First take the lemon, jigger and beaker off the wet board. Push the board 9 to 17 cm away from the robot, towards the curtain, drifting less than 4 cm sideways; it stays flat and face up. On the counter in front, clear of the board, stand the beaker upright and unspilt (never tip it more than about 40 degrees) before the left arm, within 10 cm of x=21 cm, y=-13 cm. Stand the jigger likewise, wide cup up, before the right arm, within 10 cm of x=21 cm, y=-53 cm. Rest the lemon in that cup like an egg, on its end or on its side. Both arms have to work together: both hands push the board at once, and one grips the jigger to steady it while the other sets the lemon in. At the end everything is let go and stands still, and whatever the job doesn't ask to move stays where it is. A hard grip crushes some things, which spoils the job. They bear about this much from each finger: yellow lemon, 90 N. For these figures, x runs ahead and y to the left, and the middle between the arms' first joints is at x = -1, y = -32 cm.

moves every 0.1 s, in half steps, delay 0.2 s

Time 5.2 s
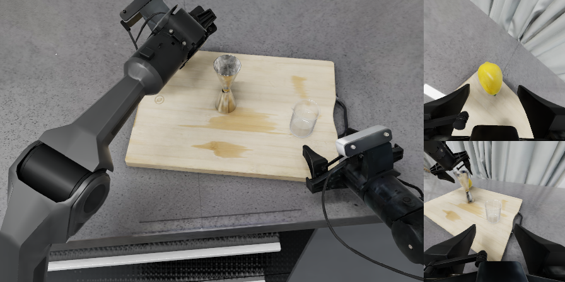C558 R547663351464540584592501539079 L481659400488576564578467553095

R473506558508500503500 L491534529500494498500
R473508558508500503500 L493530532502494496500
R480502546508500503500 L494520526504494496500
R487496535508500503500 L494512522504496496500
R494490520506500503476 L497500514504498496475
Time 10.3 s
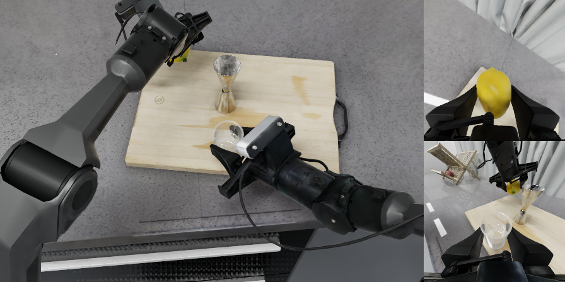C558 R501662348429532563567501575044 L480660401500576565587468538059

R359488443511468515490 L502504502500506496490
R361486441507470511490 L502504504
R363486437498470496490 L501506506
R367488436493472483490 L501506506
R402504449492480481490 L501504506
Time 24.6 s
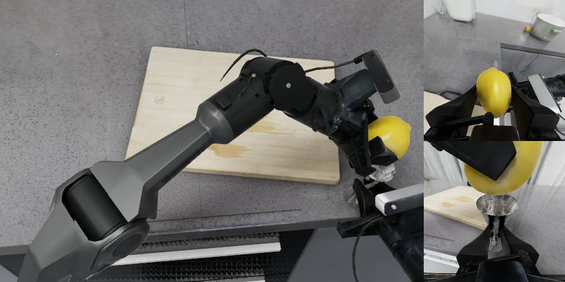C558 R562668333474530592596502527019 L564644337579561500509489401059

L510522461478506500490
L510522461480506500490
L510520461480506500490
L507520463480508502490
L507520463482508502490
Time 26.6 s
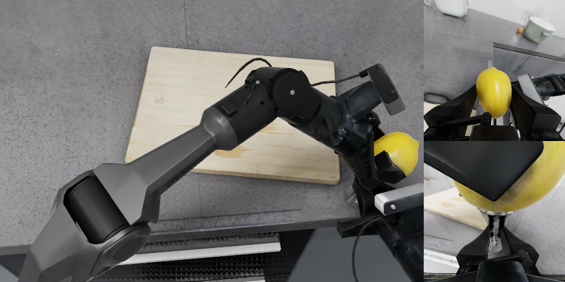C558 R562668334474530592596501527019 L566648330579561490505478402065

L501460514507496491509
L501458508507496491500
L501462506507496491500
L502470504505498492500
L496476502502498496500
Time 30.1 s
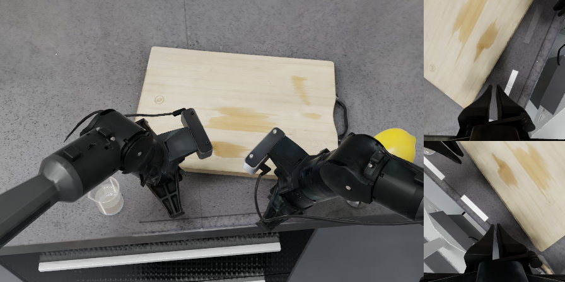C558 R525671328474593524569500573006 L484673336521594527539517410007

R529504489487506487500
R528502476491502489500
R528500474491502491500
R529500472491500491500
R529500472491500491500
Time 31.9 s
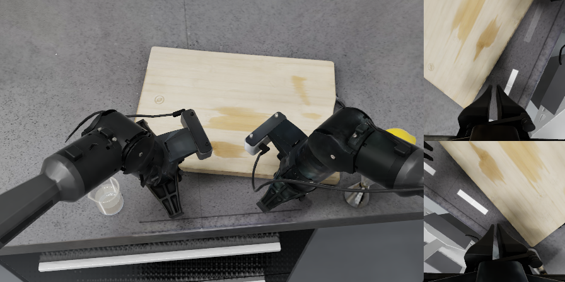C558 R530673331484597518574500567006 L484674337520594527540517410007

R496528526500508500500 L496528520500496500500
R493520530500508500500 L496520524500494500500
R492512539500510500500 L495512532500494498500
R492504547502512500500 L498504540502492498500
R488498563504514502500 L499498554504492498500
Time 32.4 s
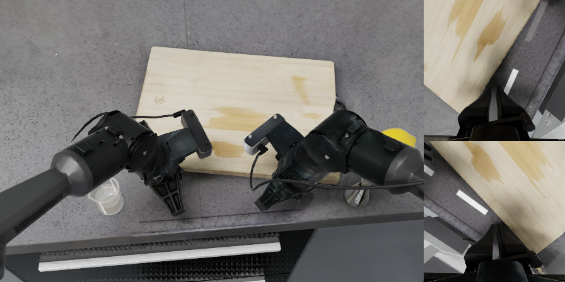C558 R530677334485597517576500565006 L483678340518595526542516411007

R487494571504516502500 L498494564504490496500
R488494585504518502500 L495492574504486496500
R488492591506518503500 L495492578504486498500
R489490595506518503500 L495492578502488498500
R491488596506518503500 L493492578502488498500
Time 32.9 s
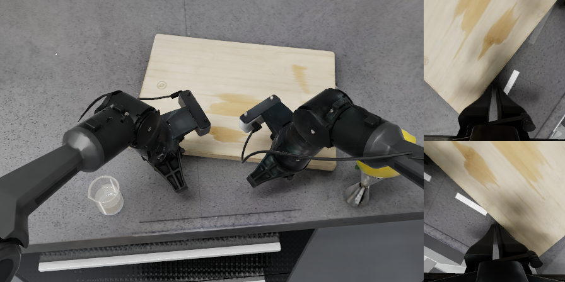C558 R528678345487598518581500559006 L482679351517595528548517414006

R492488592506516503500 L491490574502488498500
R494488588506514503500 L490490569502490498500
R495486576506512503500 L491490557502492498500
R496484568506510503500 L492490547502494498500
R497482552508508503500 L495490532
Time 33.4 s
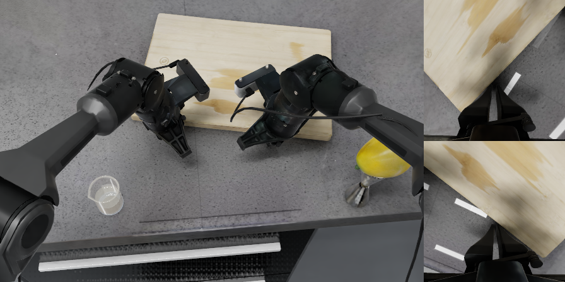C558 R526679360488598518586501551006 L481679366514594529555517419006

R498482542508506503500 L496490522502498498500
R499482528508506503500 L497490510
R500482522508504503500 L498490504
R500482520508504503500 L498490502
R500482518508504503500 L498490500
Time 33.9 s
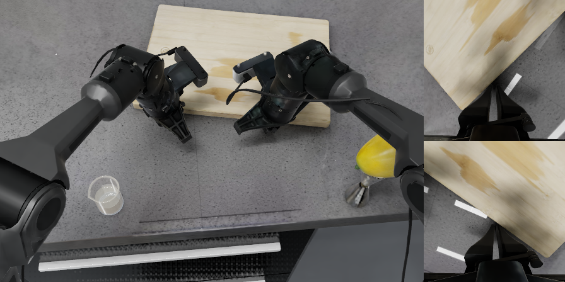C558 R526679366489598518588501548005 L481679372514594530558517420006

R500482518508504503500 L498492500
R500482518508504503500 L500492500
R501482516508502503500 L500492500
R501486514508502503500 L502492498
R501488512506500501500 L502494498
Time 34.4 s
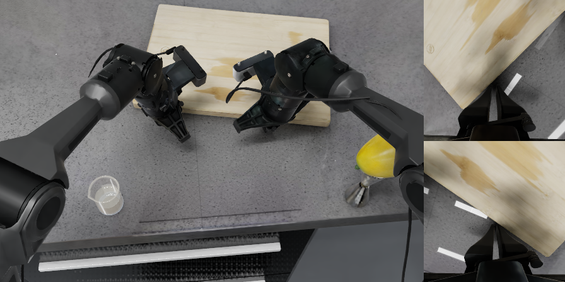C558 R526679367489598519588501547005 L480679372513594530558517420006

R499490508 L502494498
R499492506 L502494498
R498496502
R498496502
R498496502
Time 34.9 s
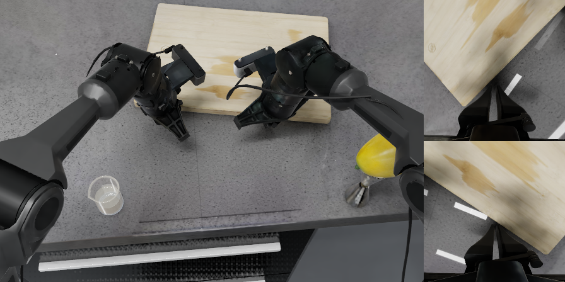C558 R526678368489597521588500547005 L480678373514594531558517420006

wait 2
R499488492502500502506 L505492488502500498505
R499480484502498502506 L506484478502500498505
R501466472506496505520 L519462445513502489518
R503462462506494505517 L530446418524504482516
R504464452506494505526 L540438395531506473521
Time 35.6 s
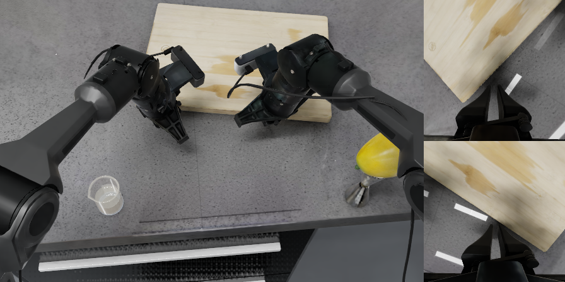C558 R526674369487596524588500547015 L480677370515594531558518420014

R503470450506492505518 L546438388535508467514
R500472452506492505526 L547442384534512461520
R498474456508492505518 L549444384532514459514
R497482462504492504516 L545444384528516456519
R497494468502492502508 L543444385526518456513
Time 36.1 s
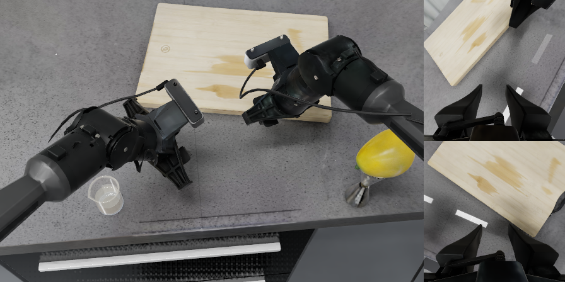C558 R527663364481592534588500548057 L486664346534581548556523420048

R496508476498494500500 L534456411519514464512
R494518479494494497500 L530466436513512471506
R493522483492496497500 L522482474507506485500
R493524483492496497500 L518494498505504492500
R495524484492496497500 L517500510
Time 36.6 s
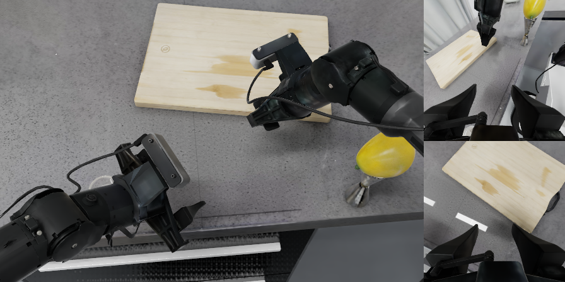C558 R527658361478590538587500550069 L491654324558562553553521418068

R495524484492496497500 L517502514
R495518488494496497500 L517502516
R495512491 L517502516
R496508496 L515504513
R498506498 L511504509
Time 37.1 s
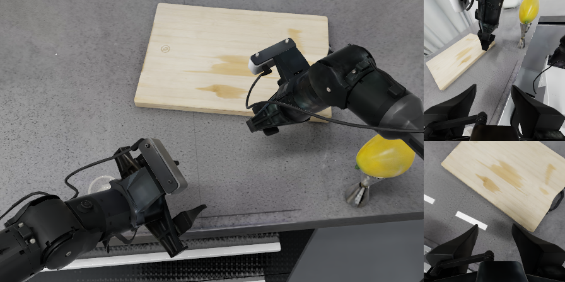C558 R527660360478591536586500551069 L492653323560560553553521418069

R500506498 L508500505
R500506500 L504496502
R500504500 L502496502
hold
hold
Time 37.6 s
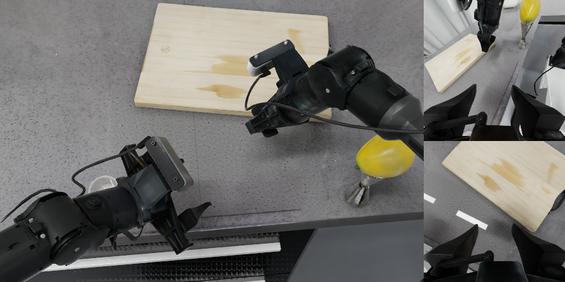C558 R527660359478591536586501551069 L493654324560560553553521418069

hold
hold
hold
hold
hold
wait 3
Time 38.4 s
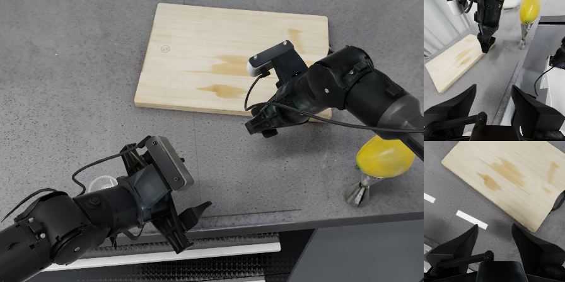C558 R527661359478591535586500551069 L494653324560560553552521417069

hold
hold
hold
hold
hold
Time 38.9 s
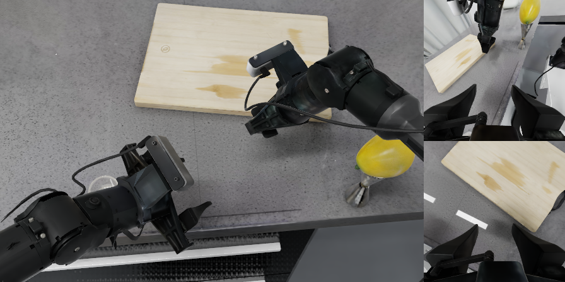C558 R527661359478591535586500551069 L494653324560560553552521417069

hold
hold
hold
hold
hold
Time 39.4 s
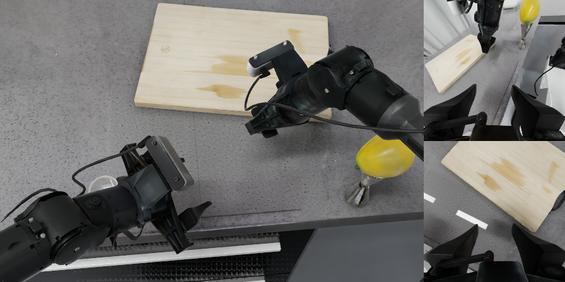C558 R527661359478591535586500551069 L494653324560560553552521417069

done
